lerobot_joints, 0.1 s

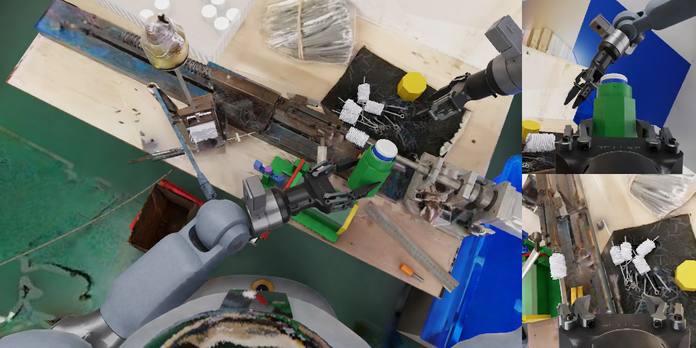R joints -127 -45 53 70 87 -16 -52, 518 -321 185, 3 45 -89, 76 -59 -28, 75. L joints 63 -71 11 -107 -30 10 19, 354 -195 240, 42 -91 -4, -85 -40 35, 58. Camera 116 -6 1044, 27 2 -96, 7 -100 0
{"right_j1.pos": -127.4, "right_j2.pos": -44.7, "right_j3.pos": 52.8, "right_j4.pos": 70.4, "right_j5.pos": 86.8, "right_j6.pos": -16.2, "right_j7.pos": -51.7, "right_grip.pos": 73, "left_j1.pos": 63.4, "left_j2.pos": -71.0, "left_j3.pos": 11.4, "left_j4.pos": -107.1, "left_j5.pos": -29.7, "left_j6.pos": 10.1, "left_j7.pos": 19.0, "left_grip.pos": 56}

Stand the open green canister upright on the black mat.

{"right_j1.pos": -124.1, "right_j2.pos": -42.0, "right_j3.pos": 51.9, "right_j4.pos": 74.4, "right_j5.pos": 86.1, "right_j6.pos": -15.8, "right_j7.pos": -52.5, "right_grip.pos": 73, "left_j1.pos": 63.3, "left_j2.pos": -70.9, "left_j3.pos": 11.5, "left_j4.pos": -107.1, "left_j5.pos": -29.8, "left_j6.pos": 10.0, "left_j7.pos": 18.9, "left_grip.pos": 46}
